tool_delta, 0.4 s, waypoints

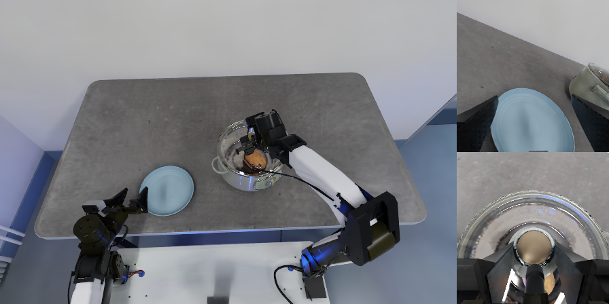R 72 689 472, -28 75 61, 91 0 42, 44. L -305 733 307, 28 22 93, 88 -45 -16, 88. Camera 867, -1 85 52, 100 1 0

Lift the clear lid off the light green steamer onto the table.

R507500492500499500456
